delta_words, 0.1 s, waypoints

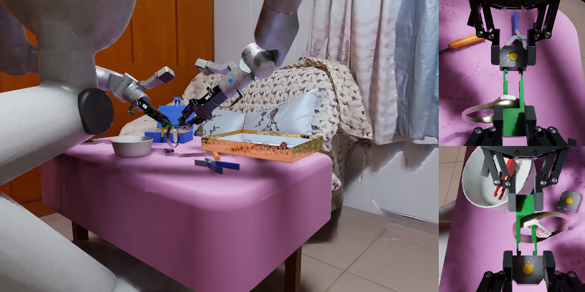R -93 78 845, -77 62 14, 49 43 76, 26. L -156 88 879, 64 42 -64, -48 -43 -77, 18. Camera 180, 0 17 98, 100 1 0

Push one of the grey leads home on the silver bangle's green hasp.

R left 6 away 4 tipaway 0 close 26 L left 1 down 1 away 1 tipaway 0 close 18
